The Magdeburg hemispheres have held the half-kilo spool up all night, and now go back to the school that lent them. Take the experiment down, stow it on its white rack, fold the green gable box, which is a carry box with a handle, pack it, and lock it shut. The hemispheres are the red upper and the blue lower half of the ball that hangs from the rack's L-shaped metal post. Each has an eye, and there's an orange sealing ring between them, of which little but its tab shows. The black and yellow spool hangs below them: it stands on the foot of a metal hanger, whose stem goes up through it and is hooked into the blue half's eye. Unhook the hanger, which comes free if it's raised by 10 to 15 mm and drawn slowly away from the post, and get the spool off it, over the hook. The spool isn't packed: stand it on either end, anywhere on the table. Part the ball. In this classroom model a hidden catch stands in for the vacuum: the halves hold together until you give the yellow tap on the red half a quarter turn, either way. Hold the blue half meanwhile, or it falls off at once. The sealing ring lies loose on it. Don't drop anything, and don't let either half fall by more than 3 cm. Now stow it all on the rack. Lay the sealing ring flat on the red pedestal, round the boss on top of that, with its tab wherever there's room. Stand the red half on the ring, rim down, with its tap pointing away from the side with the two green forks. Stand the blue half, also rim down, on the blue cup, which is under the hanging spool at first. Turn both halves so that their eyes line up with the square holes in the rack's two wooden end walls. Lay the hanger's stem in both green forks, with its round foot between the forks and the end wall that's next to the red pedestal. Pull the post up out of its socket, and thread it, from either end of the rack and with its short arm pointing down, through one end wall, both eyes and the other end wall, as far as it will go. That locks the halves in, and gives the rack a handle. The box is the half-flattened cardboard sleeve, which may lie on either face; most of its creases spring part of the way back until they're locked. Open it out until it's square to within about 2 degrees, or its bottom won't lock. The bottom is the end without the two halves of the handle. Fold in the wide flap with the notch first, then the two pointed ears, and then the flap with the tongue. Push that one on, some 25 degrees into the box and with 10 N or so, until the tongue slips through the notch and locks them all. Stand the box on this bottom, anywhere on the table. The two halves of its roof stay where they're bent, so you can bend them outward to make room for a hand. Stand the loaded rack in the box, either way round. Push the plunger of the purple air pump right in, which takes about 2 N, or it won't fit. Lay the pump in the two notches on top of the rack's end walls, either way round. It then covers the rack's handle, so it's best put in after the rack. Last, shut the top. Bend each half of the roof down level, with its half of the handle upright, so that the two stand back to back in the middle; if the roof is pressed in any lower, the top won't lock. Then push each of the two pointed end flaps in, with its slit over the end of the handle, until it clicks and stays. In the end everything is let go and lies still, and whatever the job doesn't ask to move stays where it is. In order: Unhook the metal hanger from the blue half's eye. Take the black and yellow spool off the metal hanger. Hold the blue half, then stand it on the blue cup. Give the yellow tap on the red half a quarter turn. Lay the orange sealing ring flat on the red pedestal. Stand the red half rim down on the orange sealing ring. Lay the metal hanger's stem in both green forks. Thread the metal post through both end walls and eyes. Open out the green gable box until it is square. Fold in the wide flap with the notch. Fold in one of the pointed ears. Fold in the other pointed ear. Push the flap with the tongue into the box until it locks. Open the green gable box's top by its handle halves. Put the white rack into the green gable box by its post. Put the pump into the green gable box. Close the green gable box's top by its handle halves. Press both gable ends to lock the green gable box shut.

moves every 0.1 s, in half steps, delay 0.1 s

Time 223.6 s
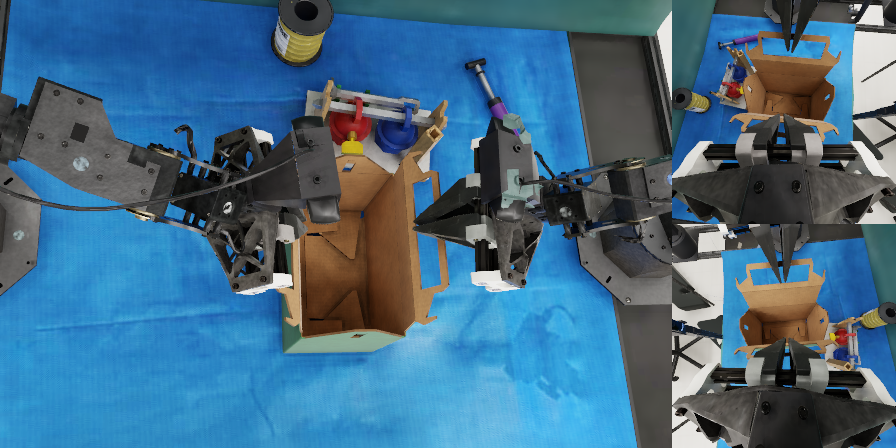C568 R557663306434575502503500600000 L521666304565575513516503401000

R560538503502500504500 L456542496500502490500
R554552503502498506500 L462552494500500490500
R548560502502498506500 L464554494501500488500
R540566502502498508500 L478558495503502488500
R536568502504498506500 L492560496504504490500
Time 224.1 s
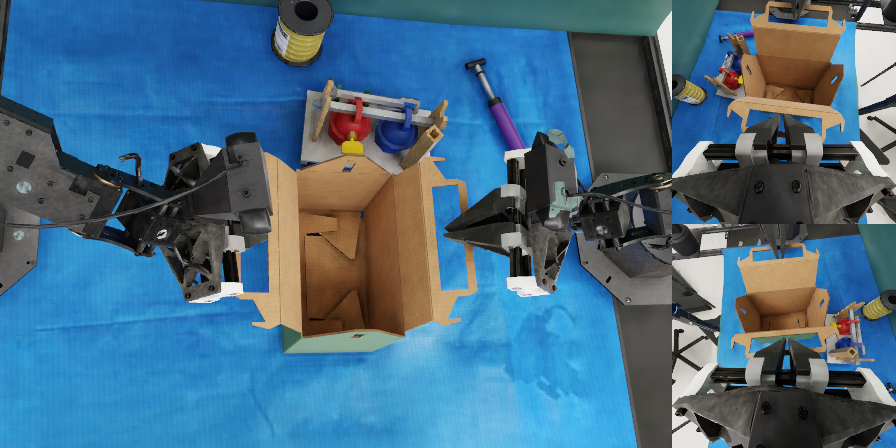C568 R566671307428569502504501600000 L513676304571569514518501402000

R522570501506496506500 L502562496504504490500
R512574501506496506500 L506564496504504490500
R504576500506496506500 L490530496506506494500
R502576498508494504500 L472498493508506498500
R518542499508492500500 L462476492
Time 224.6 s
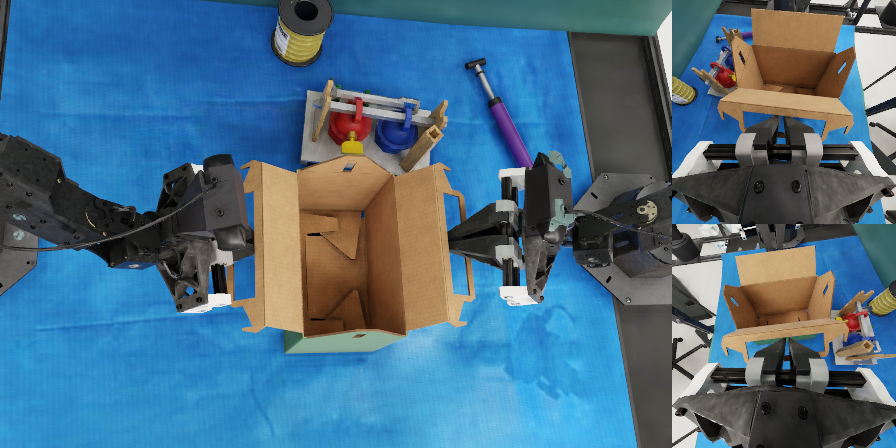C568 R567682307422562503506503600000 L512684303576563514516502401000

R536510500510492498500 L458472494
R546490500506498498500 L458470494
R550486502 L458472496
R544494504 L472482497
R534500504500502494500 L488494499
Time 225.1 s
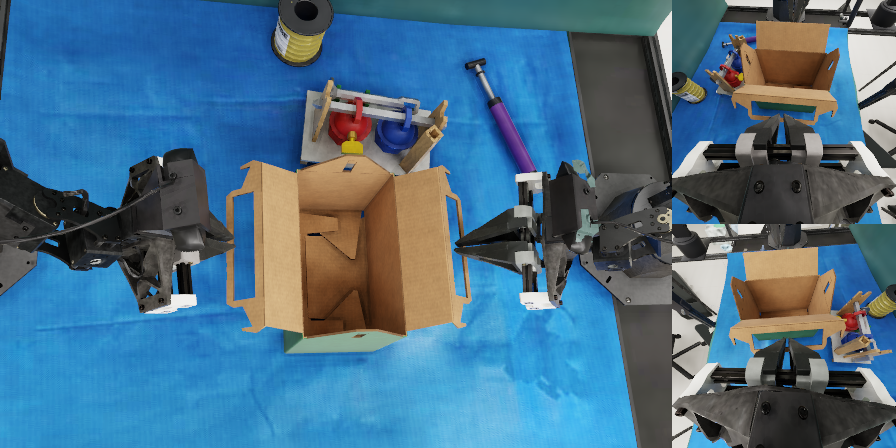C568 R574678305420560502502500600000 L504677302577562514516502401000

R528506505502502494500
R524508505502500494500 L500500502
R522510505504500494500 L502498502498498500500
R518512505502500494500
R512512505
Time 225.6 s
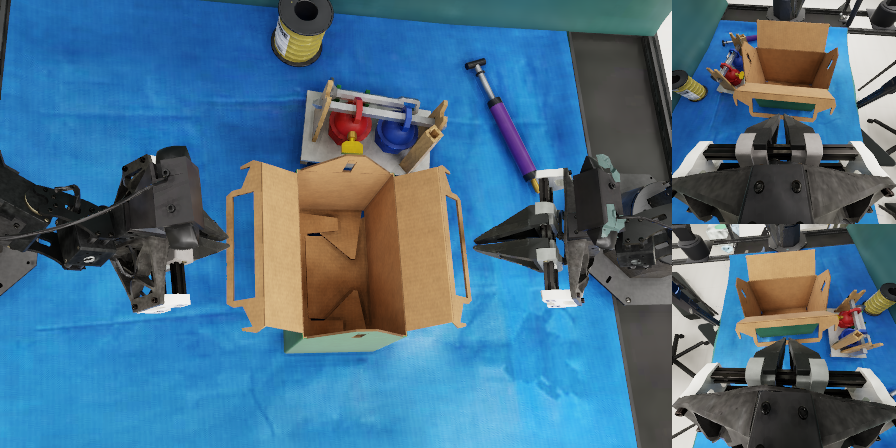C568 R577675306421561502503501600000 L504677301577563513516502401000

R506512504502502496500
R504514504
R504514504
R504514502
R504514502
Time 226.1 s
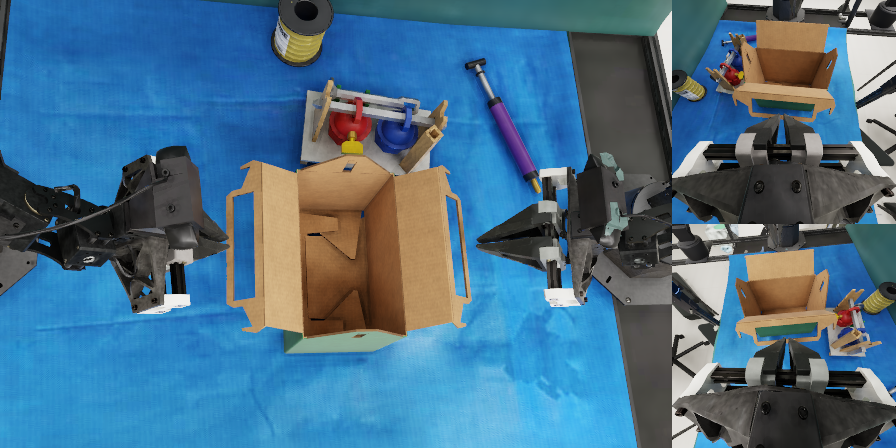C568 R577675306421561502503501600000 L504677302577563514516501401000

R504514502
R504514502
R502512502
R502510502
R502508502
R502506502
R502504502
hold
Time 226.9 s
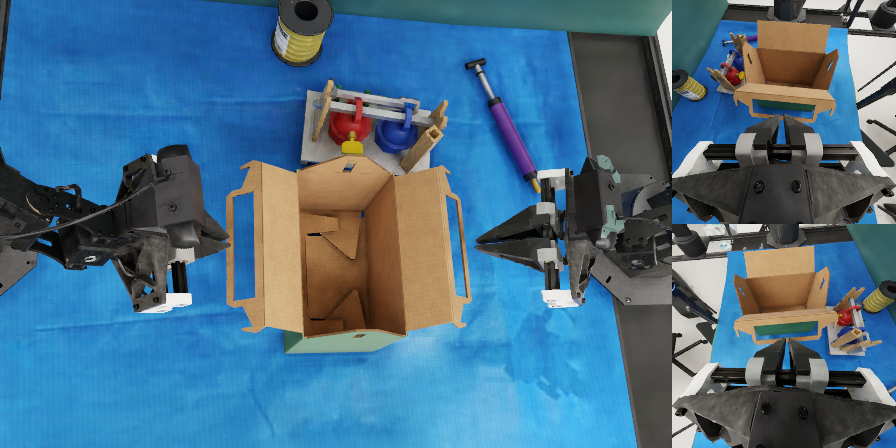C568 R578676306422562503503500600000 L504677302576563514517501401000

hold
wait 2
R485452527502508506514 L472508501508494494514
R469404555506516510507 L444518501515488489505
R460388574506522508505 L426522498521494475500
R464400580506524502500 L426516500522502463500
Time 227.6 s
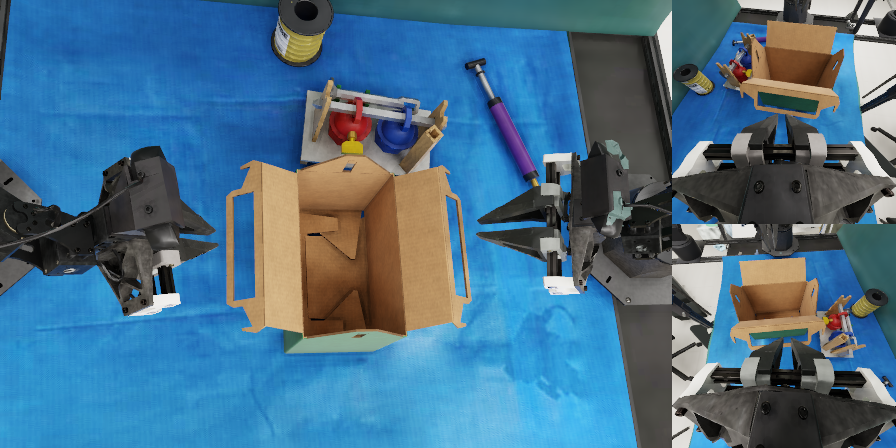C568 R574667313421560510509495600006 L497678302580556522525503403001

R466424578506522492505 L436500499517512449500
R466440576505520486505 L442488493511522440505
R466462576505516478507 L464490496508518458505
R468476577503514474505 L486492497507510480505
R468498577499510470506 L496500506506502494505
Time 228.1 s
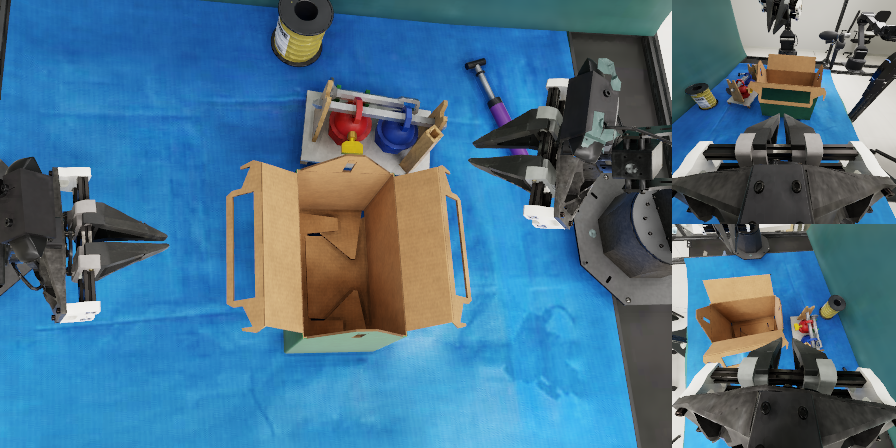C568 R568658330433570524518485597014 L488676300595526516517499402001

R466512576496508468500 L496504504506502498505
R466532576492504464507 L496508506506502500500
R468544577488502461505 L496508506506500500500
R466566574482498461506 L496508504506500500500
R466578574476496461500 L496508506506500500500
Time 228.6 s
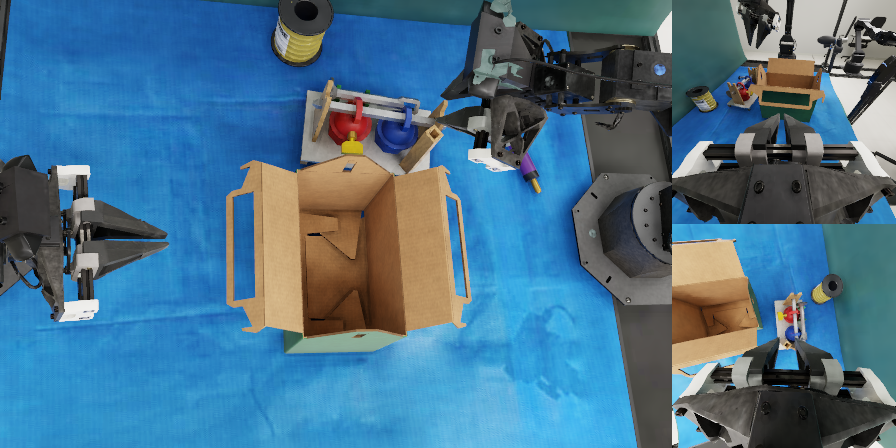C568 R562669346460589520512483598023 L488675301595525517518499402001

R468602575468494460507 L496508502
R472620573462492460505 L498504500
R484578543473496477500
R493528516486500491500
R490490498
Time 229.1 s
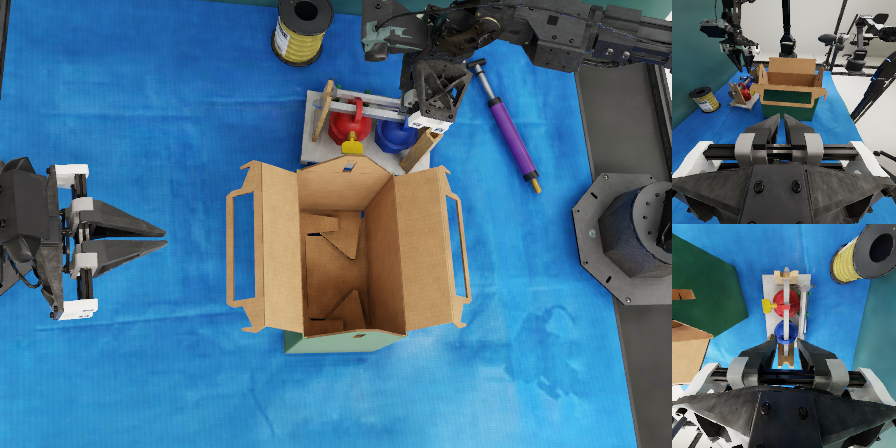C568 R560692358487599500505501600029 L487676301595525517517501402001

R488480495500498506500
R488480497500498508500
R488480497500500508500
R488480499500500508500
R488480499502500508500
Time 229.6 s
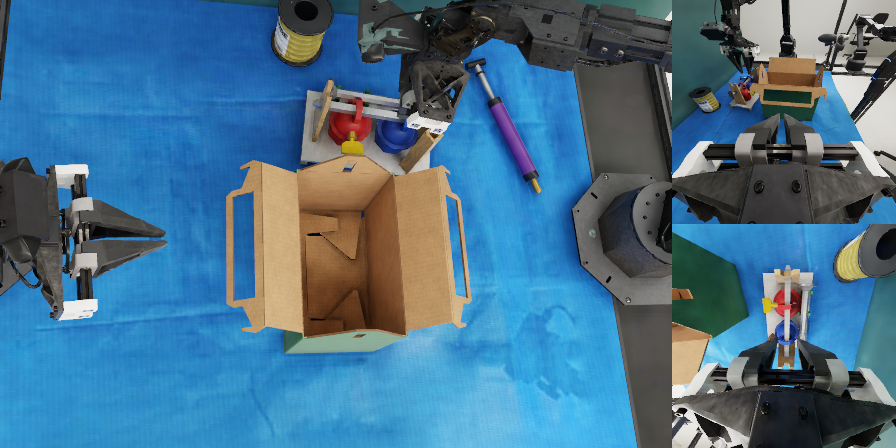C568 R560692358487599499505502600029 L487676301595525517517501402001

R490482500502500506500
R494484500
R496486500
R500492500
R500496498
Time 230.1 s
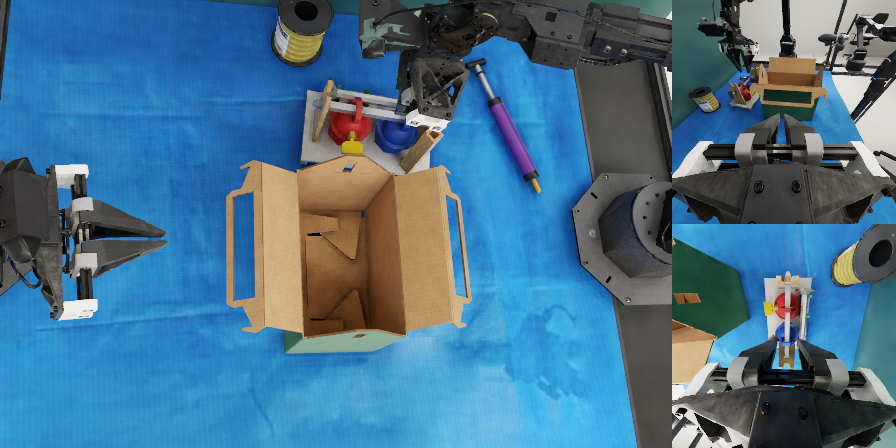C568 R558690358484599500505501600029 L487676301595525517517501402001

hold
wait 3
R500522498
R498542496498500498500
R496556496
R498564496496500494500
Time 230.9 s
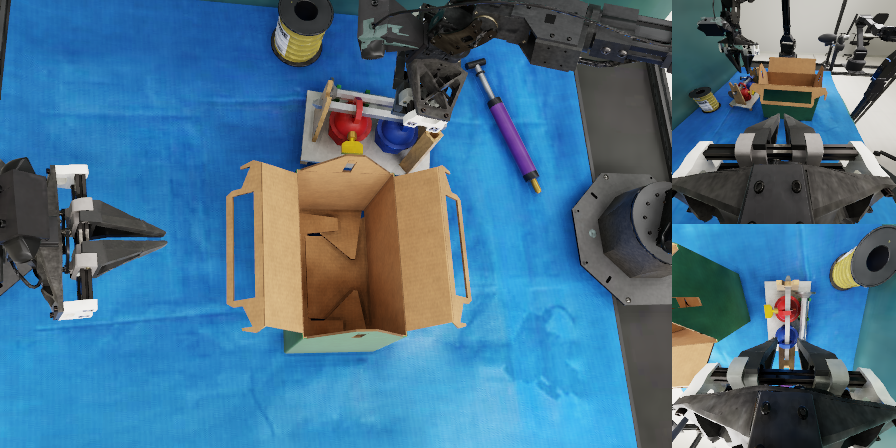C568 R557692358483598500505501600029 L487676301595525517517501402001

R500562496498500494500
R502556496
R504546496
R506540496
R506538496
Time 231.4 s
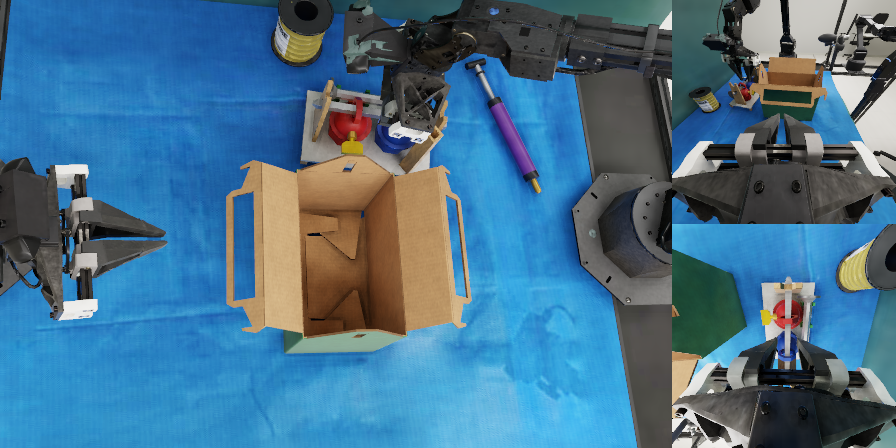C568 R555699358483599500505501600029 L487676301595525517517501402001

R506538498
R506538496
R508532496
R506522498498500496500
R504514500498500498500
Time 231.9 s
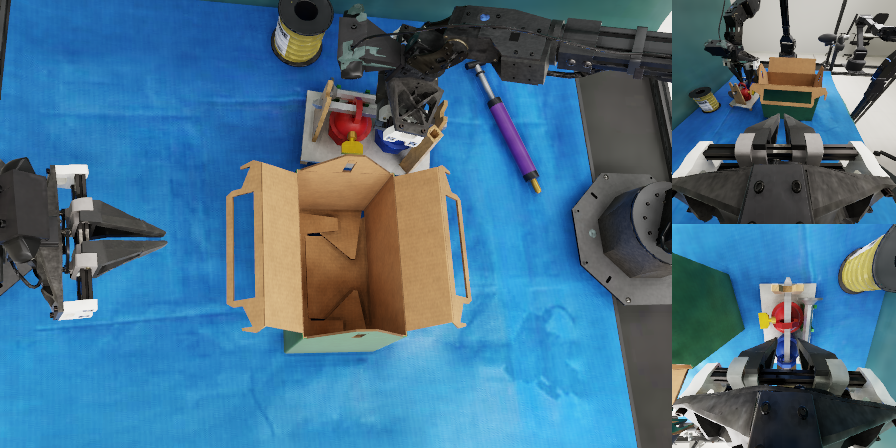C568 R555702358483599500505501600029 L487676301595525517517501402001

R504514500
R504514500
R506514500
R506512500
R506514500
R506514500
R506512500
R506510502
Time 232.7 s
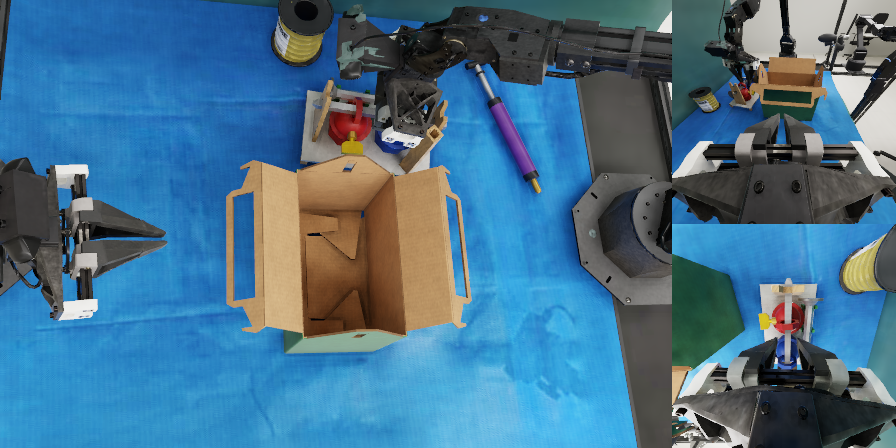C568 R554703358483599500505501600029 L487676301595525517517501402001

R506508502
R504504502
hold
hold
hold
R500502500500500500471
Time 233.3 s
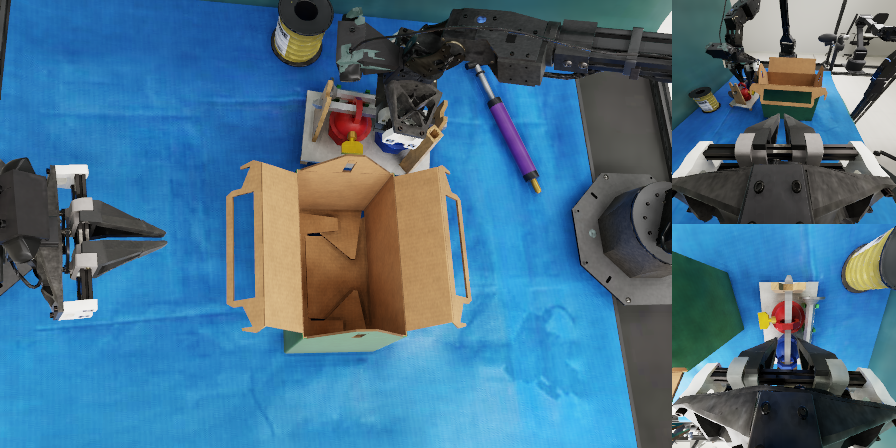C568 R555704358484599499505502600029 L487676301595525517517501402001

R500500500500500500471
R500500500500500500484
R500498500500500500492
R500498500500500500492
R500498498500500500492
R500500500
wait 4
R494476502502500502492
R490454504502500504492
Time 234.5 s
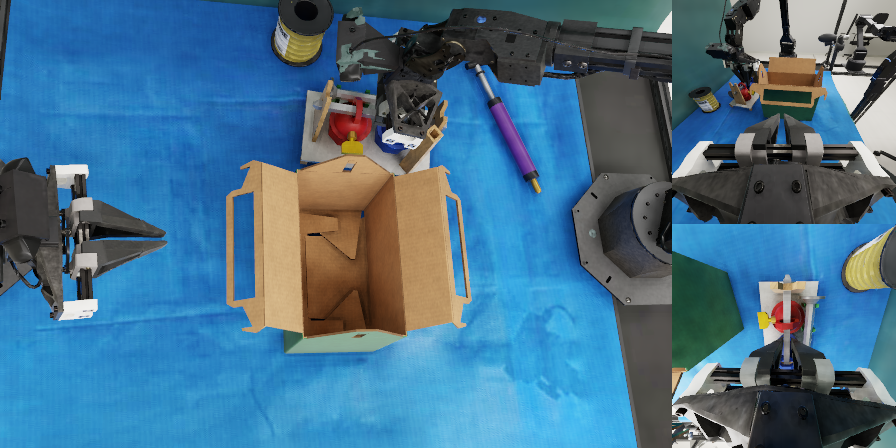C568 R555704358484599499505502600009 L487676301595525517517501402001

R488430503
R486410505504502508492
R484384505504502510492
R484368505504500510492
R488360505504500510492
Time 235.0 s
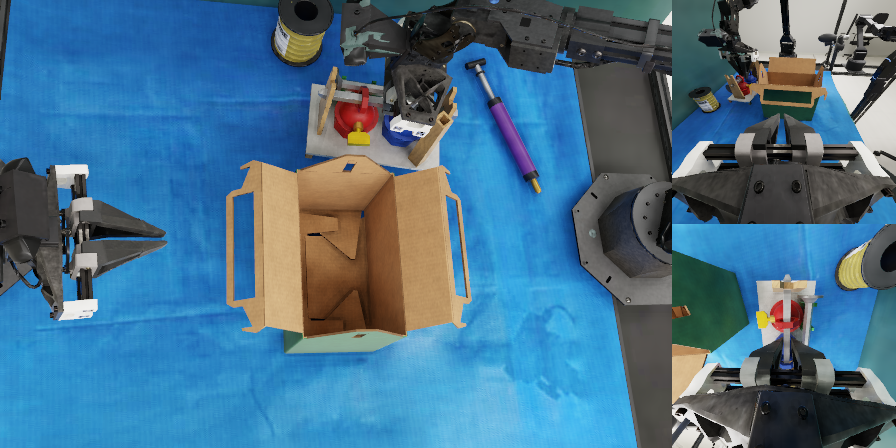C568 R555691358486599498505502600009 L487676301595525517517501402001

R490356506504502510492
R490356504504502510492
R492356502504500510492
R496364502504500508492
R498372500504502508492
